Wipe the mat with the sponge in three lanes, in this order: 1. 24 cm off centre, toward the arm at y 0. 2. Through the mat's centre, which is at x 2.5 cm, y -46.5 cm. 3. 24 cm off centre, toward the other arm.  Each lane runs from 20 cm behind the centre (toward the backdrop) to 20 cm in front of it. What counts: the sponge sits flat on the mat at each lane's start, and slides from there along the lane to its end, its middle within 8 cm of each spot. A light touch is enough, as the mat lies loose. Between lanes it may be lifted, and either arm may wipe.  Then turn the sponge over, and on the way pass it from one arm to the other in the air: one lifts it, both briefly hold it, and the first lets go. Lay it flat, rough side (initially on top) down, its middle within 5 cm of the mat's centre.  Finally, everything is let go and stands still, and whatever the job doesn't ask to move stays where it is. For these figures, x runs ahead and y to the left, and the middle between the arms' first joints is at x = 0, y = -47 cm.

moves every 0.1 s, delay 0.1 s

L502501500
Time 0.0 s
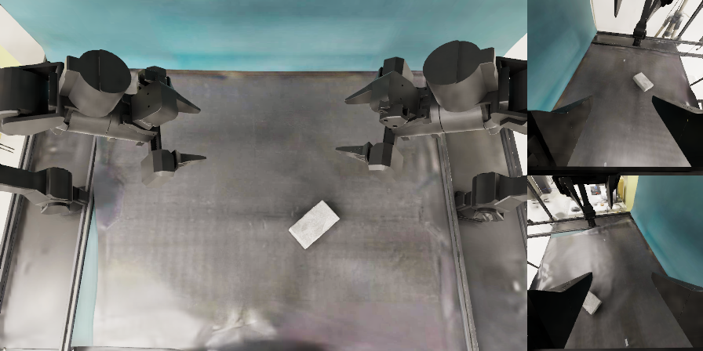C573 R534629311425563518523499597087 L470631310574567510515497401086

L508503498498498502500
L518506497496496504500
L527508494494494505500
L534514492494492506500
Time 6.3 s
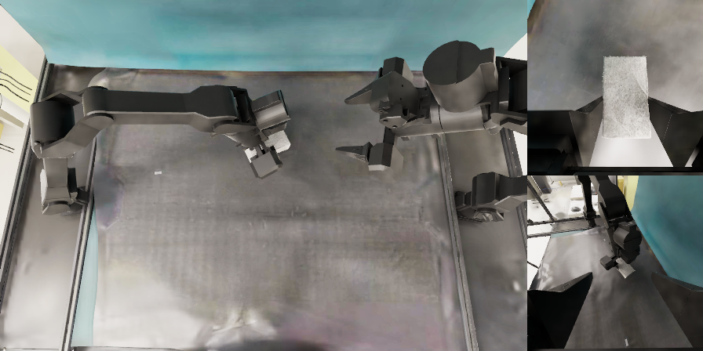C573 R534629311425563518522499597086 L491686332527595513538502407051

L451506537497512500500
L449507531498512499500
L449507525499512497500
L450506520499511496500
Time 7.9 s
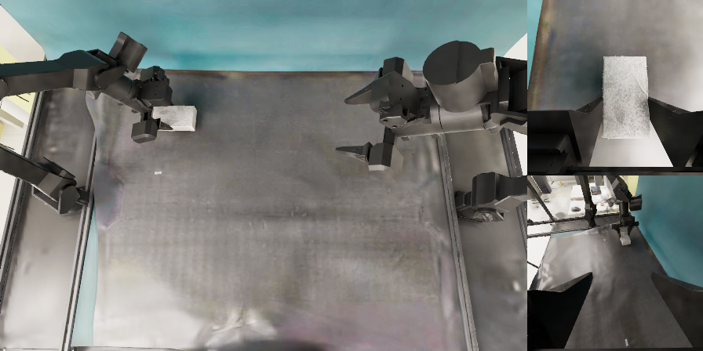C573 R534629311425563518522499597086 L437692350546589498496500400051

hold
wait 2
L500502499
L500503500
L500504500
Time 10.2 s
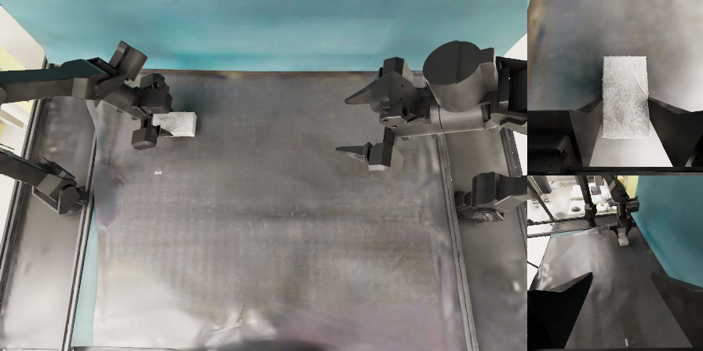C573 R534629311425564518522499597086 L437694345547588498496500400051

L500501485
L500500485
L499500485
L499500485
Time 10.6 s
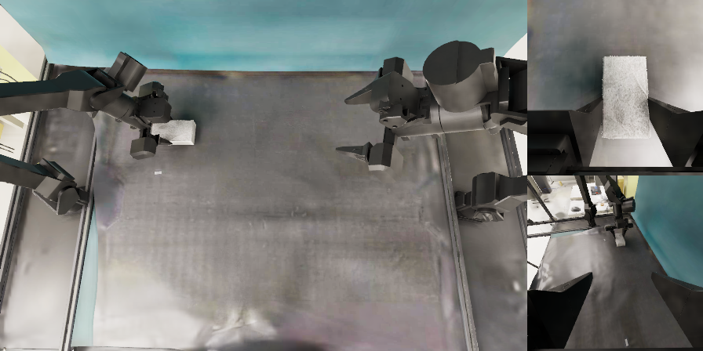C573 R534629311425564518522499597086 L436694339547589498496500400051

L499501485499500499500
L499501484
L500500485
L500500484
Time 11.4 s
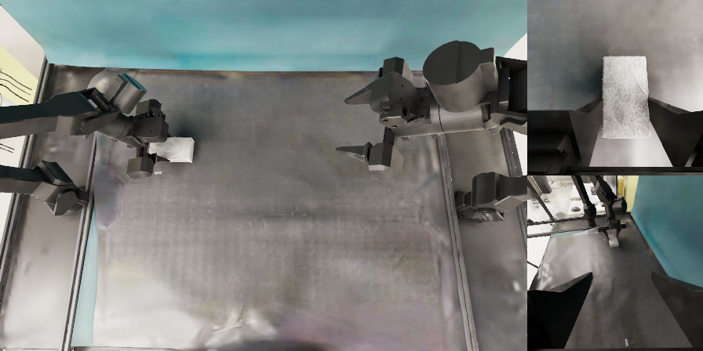C573 R534629311425564518522499597086 L436694328547588498496500400051

L500500485
L500500485
L500500485
L499500485
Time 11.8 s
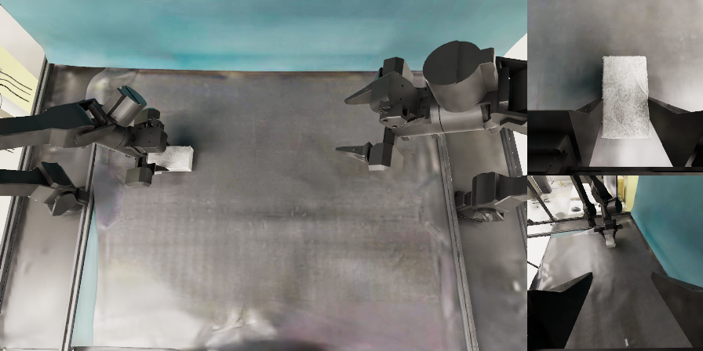C573 R534629311425564518522499597086 L436694321547588498496500400051

L499500485
L500500485
L500500485
L499500485
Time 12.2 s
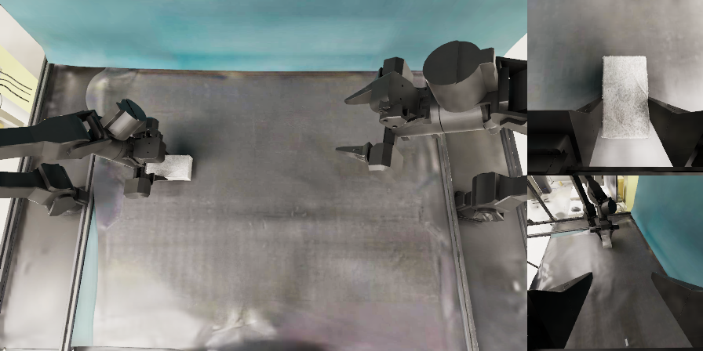C573 R534629311425564518522499597086 L436694316547588498496500400051

L499500485499500500500
L500500485
L500500485
L499501485
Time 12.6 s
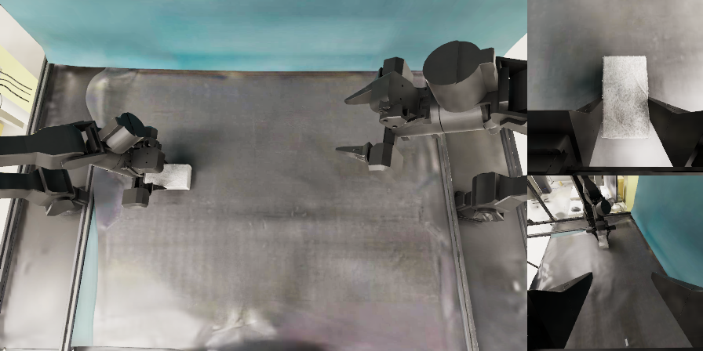C573 R534629311425564518522499597086 L436694309547588498496500400051

L499501485
L499500485
L499500485
L499500485
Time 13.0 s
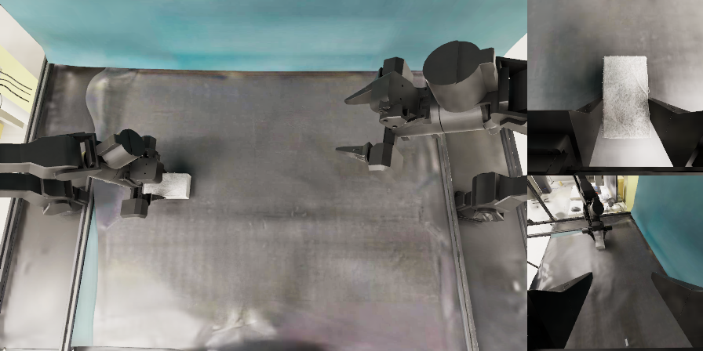C573 R534629311425564518522499597086 L435694304547588498496500400051

L499500484
L500500484
L499501485
L499501485
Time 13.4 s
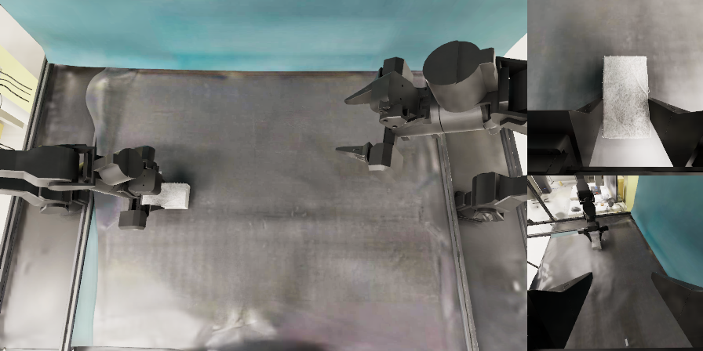C573 R534629311425564518522499597086 L435694298547588498496500400051

L500500485
L500500485499500500500
L499500485
L499500485
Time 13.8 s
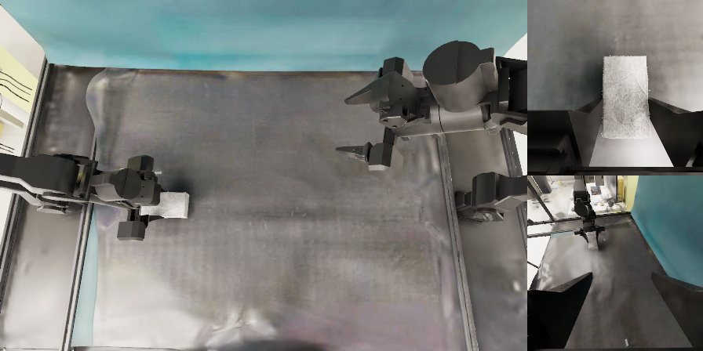C573 R534629311425564518522499597086 L435694292547588498496500400051

L500500485
L499500486
L499500485
L500500485
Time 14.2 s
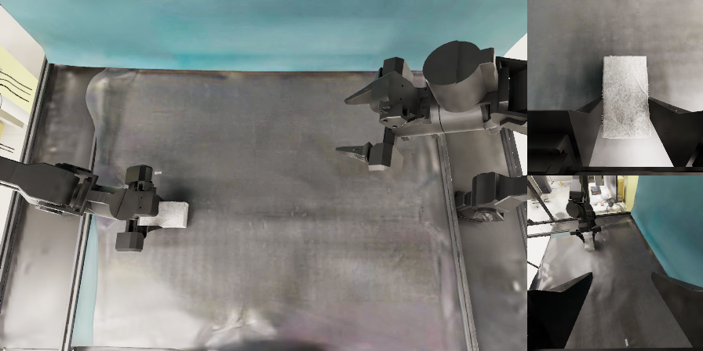C573 R534629311425564518522499597086 L435694286547588499496501400051

L500500485
L500500484
L499500485
L500500485
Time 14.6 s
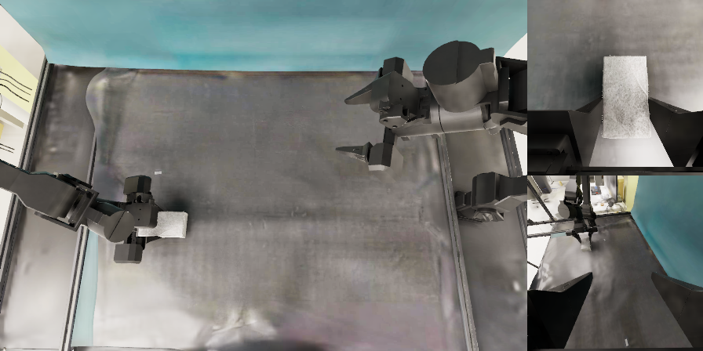C573 R534629311425564518522499597086 L435694281547588499496501400051

L500500485499501500500
L499500485
L499500485
L500500485
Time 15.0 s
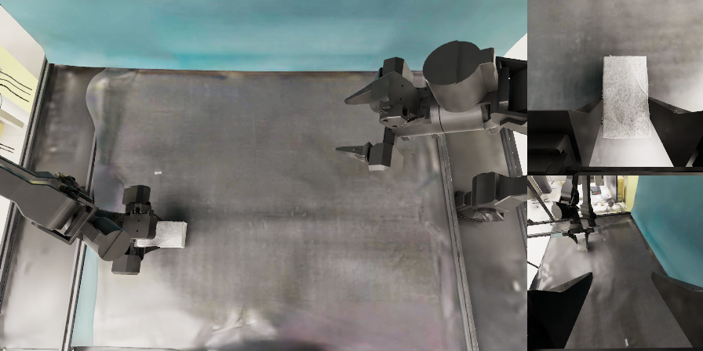C573 R534629311425564518522499597086 L435694275547588498495501400051

L500500485
L500499484
L499499484
L499500485
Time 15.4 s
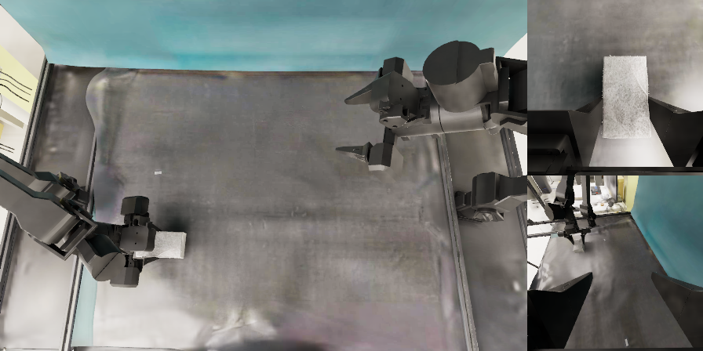C573 R534629311425564518522499597086 L435694269548588498495501400051

L500500485
L500500485
L500500485499500501500
L499500485
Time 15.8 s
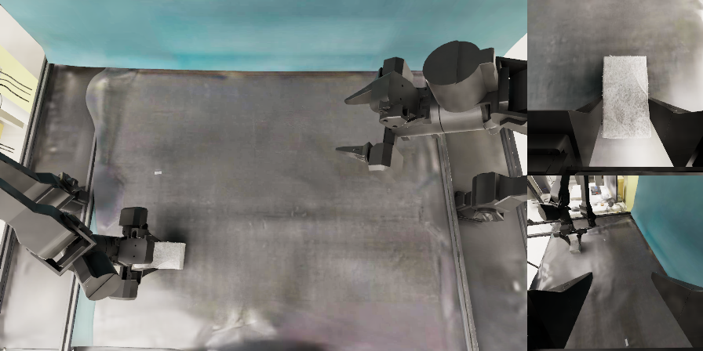C573 R534629311425564518522499597086 L435694263547588498495501400051

L499500485
L500499484
L500499484
L500500484
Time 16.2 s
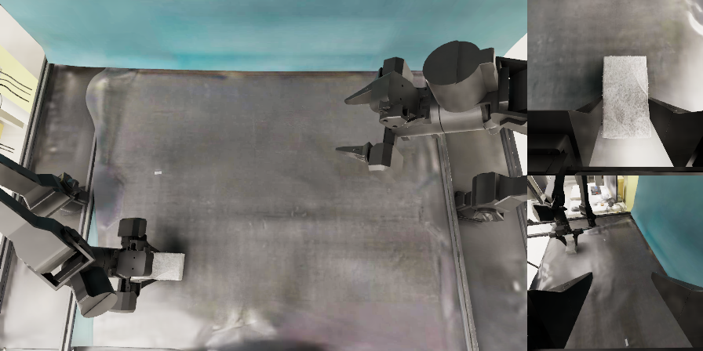C573 R534629311425564518522499597086 L435694257547588498495500400051

L500500485
L499500485
L502489494
L506478503
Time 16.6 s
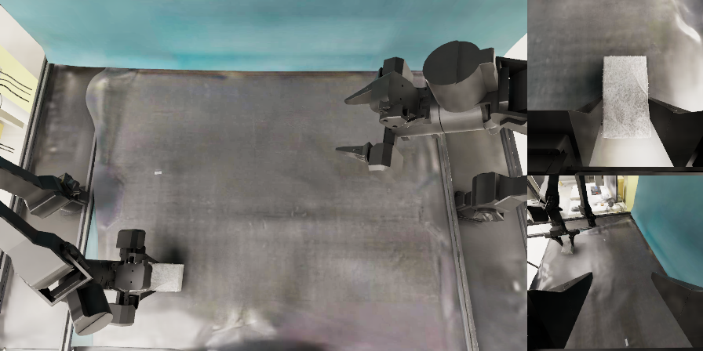C573 R534629311425564518522499597086 L435693252547588498496500400051

L519469520
L529467532
L520480523
L506494507
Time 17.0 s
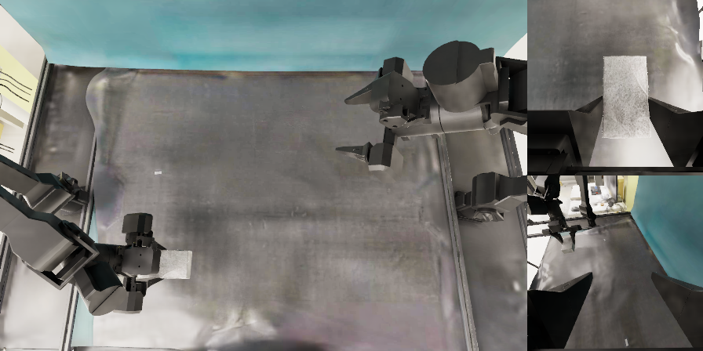C573 R534629311425564518522499597086 L443682261547588498495501400051

hold
hold
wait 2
L502499500
L509498502
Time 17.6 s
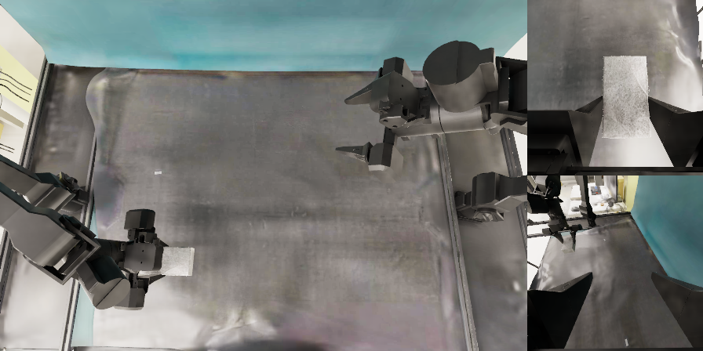C573 R534629311425564518522499597086 L444682261546589498496500400051

L519497506500499501500
L529497511501499503500
L538497516501500503500
L546497523501500503500
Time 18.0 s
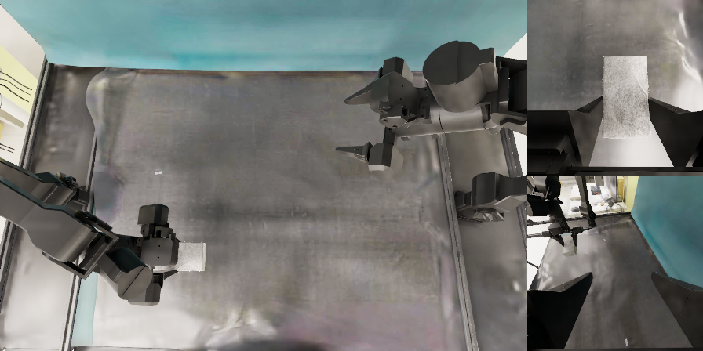C573 R534629311425564518522499597086 L454681265543590499497500400051

L552498533
L555500543500500502500
L557502554
L555503564
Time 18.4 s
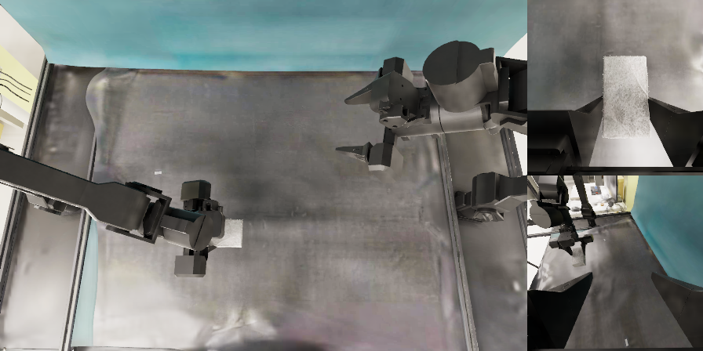C573 R534629311425564518522499597086 L478682285540592499497500400051

L550506574
L543508582500501498500
L534509586500501497500
L524511586501501497500
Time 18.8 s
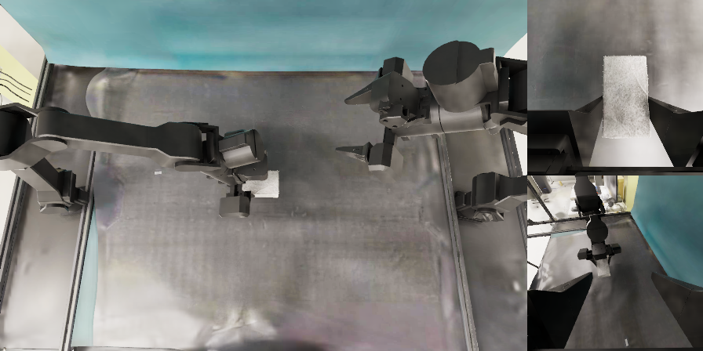C573 R534629311425564518522499597086 L493686313542591498497499400051

L516510582501501496500
L508510574501500496500
L503509562502500497500
L500507546502500498500
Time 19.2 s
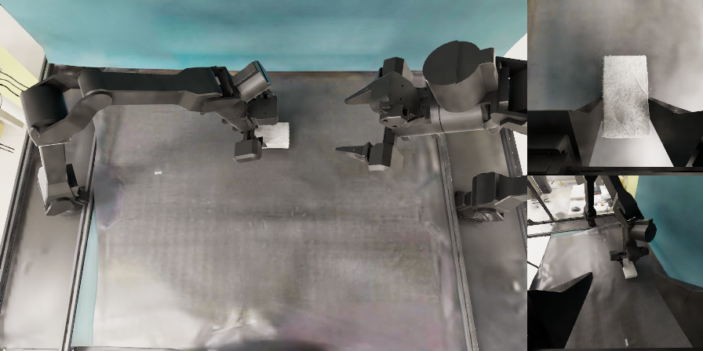C573 R534629311425564518522499597086 L497691345546589499497500400051

L499504527
L499501510
hold
hold
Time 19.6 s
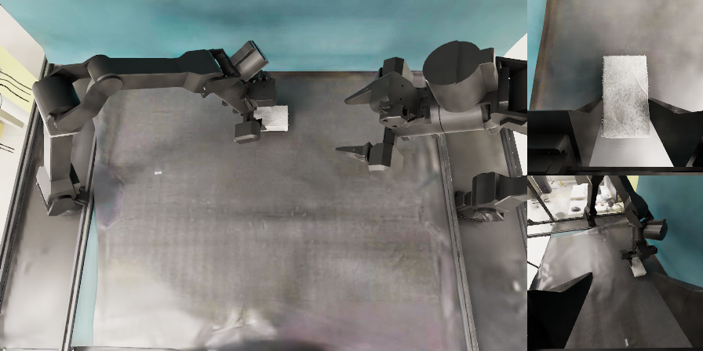C573 R534629311425564518522499597086 L496692349547588499496501400051

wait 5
L500502500
L500504501
L500504499
L500504500
L500504499
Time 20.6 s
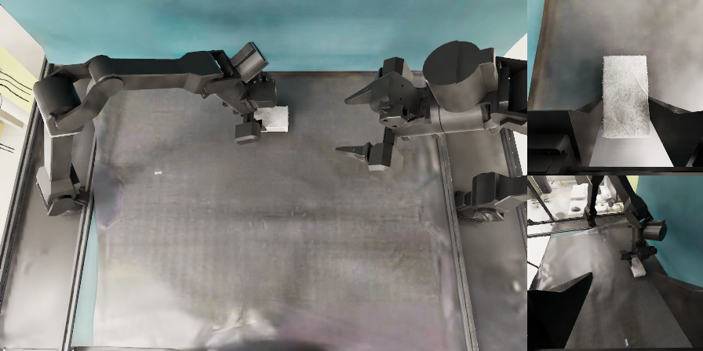C573 R534629311425564518522499597086 L496693349547588499496501400051

L500504500
L500505499
L500505500
L500504500
